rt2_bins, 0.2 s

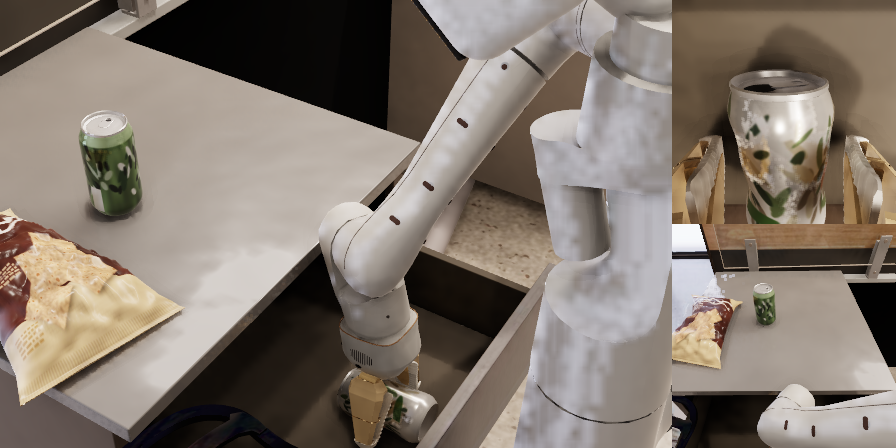R 258 -32 -228, -13 0 -99, -5 -100 0, 96. Camera -108 744 777, 38 -68 -63, -87 -49 0

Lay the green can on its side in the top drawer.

0 128 128 135 128 128 128 102
